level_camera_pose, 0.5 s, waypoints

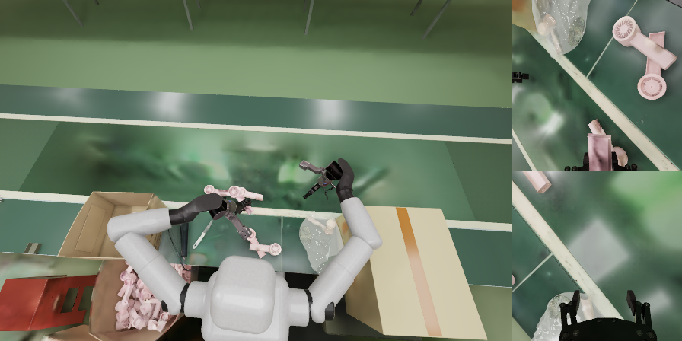R 297 1120 420, -28 96 -6, 67 24 70, 71. L -49 1041 313, 44 86 25, -69 51 -51, 33. Camera 1256, 0 90 45, 100 0 0
R574780355472596494567524570071 L488760328544586525431551449033

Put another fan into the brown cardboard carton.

L445740342526584548470554422000
